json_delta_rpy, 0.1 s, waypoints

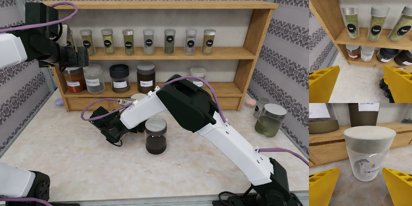R 384 76 48, 91 -32 -26, -33 -94 -1, 93. L 373 283 306, 87 9 -48, 9 -100 -1, 92. Camera -229 12 530, 82 -3 -57, -4 -100 0

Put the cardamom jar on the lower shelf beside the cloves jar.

{"right": {"position": {"x": 28.1, "y": -16.7, "z": -7.0}, "rotation": {"roll": -0.9, "pitch": -0.8, "yaw": -0.6}}, "left": {"position": {"x": 0.4, "y": -0.1, "z": 0.7}, "rotation": {"roll": -0.3, "pitch": 0.1, "yaw": 0.2}, "grip": 1.00}}
